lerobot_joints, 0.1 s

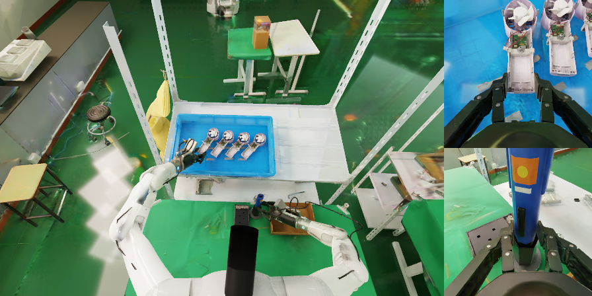R joints 59 -43 -45 39 -28 -63 -27, 494 -170 111, 56 74 -37, 80 -60 0, 34. L joints -107 52 56 -67 106 50 -77, 724 146 315, 75 -41 -52, -52 -85 -6, 40. Camera -78 49 1335, 63 -1 -78, -1 -100 1
{"right_j1.pos": 59.4, "right_j2.pos": -42.8, "right_j3.pos": -45.4, "right_j4.pos": 39.2, "right_j5.pos": -27.9, "right_j6.pos": -62.8, "right_j7.pos": -26.9, "right_grip.pos": 36, "left_j1.pos": -106.7, "left_j2.pos": 52.5, "left_j3.pos": 56.0, "left_j4.pos": -67.4, "left_j5.pos": 106.0, "left_j6.pos": 49.5, "left_j7.pos": -77.3, "left_grip.pos": 42}

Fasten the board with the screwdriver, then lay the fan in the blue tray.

{"right_j1.pos": 59.5, "right_j2.pos": -43.1, "right_j3.pos": -45.5, "right_j4.pos": 38.3, "right_j5.pos": -28.0, "right_j6.pos": -63.3, "right_j7.pos": -27.3, "right_grip.pos": 0, "left_j1.pos": -106.1, "left_j2.pos": 52.7, "left_j3.pos": 56.0, "left_j4.pos": -67.0, "left_j5.pos": 106.0, "left_j6.pos": 48.9, "left_j7.pos": -76.7, "left_grip.pos": 0}
